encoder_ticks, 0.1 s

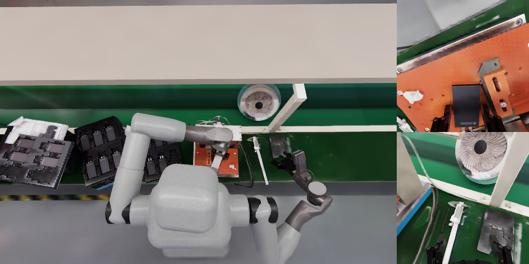R joints -41 16 61 -118 10 24 71, 263 -438 153, 76 32 -57, 38 -93 -1, 70. L joints -100 -11 110 -85 -5 -20 -67, 270 -137 128, 0 0 -100, 37 93 0, 48. Camera -7 -34 1206, 36 1 -93, 0 -100 -1
1580,2226,2738,701,2160,2321,2859,70,906,1926,3301,1078,1997,1823,1282,48

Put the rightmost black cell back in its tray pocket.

1580,2226,2738,701,2160,2321,2859,70,906,1926,3301,1078,1997,1824,1282,33
